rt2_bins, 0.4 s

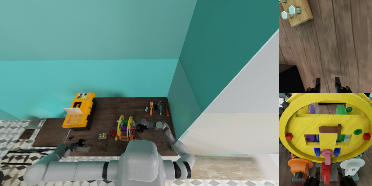R 363 39 133, 12 86 -49, 99 -14 0, 32. L 245 576 62, 45 -8 -89, -88 14 -46, 28. Camera -48 -1 1192, 64 1 -77, 0 -100 -1

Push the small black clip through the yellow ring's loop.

0 128 128 128 128 128 128 136 131 167 127 178 126 104 153
